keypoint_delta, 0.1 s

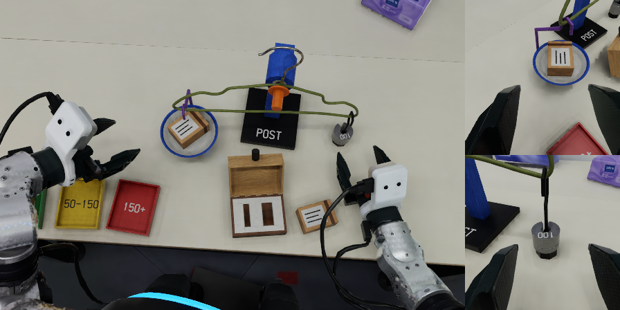R 212 656 247, -17 22 96, 98 -1 18, 58. L -164 566 239, 65 51 57, 66 -1 -75, 57. Camera 712, 0 94 35, 100 0 0

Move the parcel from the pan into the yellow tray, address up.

R499499498496500499505500501 L500500500503500497497500504
